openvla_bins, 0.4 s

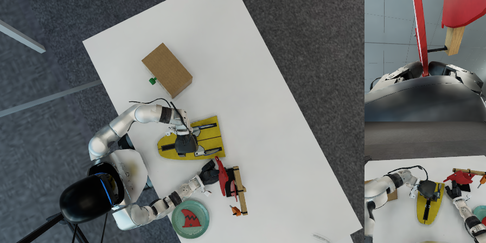R 158 207 923, 26 -41 -87, 92 -16 35, 6, tips -20 75 119, -21 96 120, -53 48 55. L 14 101 977, -1 5 100, -17 98 -5, 16, tips 23 70 120, 27 103 117, 58 47 55. Camera 1049, 0 -4 -100

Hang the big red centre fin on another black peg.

128 128 128 128 128 128 0 128 128 128 128 128 128 128 128 128 128 128 128 128 128 128 0 128 128 128 128 128 128 128 128 128
